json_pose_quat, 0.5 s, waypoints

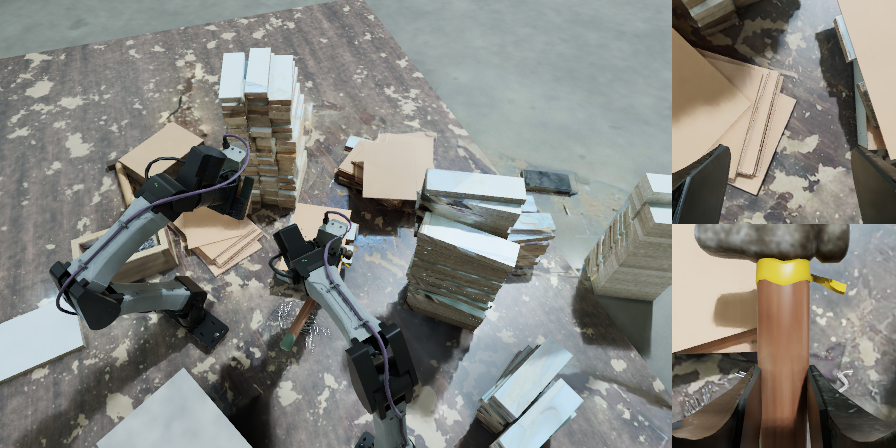R 256 57 157, 70 10 -71, 16 -99 3, 24. L 236 317 266, 74 11 -66, 13 -99 -2, 70. Camera -178 -267 1103, 48 33 -81, 58 -82 1
{"right": {"position": [0.256, 0.057, 0.157], "rotation": [0.019, -0.922, -0.080, -0.379], "gripper": 0.024}, "left": {"position": [0.236, 0.317, 0.266], "rotation": [0.038, -0.910, -0.055, -0.410], "gripper": 0.070}}

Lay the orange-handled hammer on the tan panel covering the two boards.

{"right": {"position": [0.346, 0.161, 0.166], "rotation": [0.091, -0.898, -0.207, -0.378], "gripper": 0.000}, "left": {"position": [0.236, 0.314, 0.267], "rotation": [0.032, -0.910, -0.052, -0.410]}}
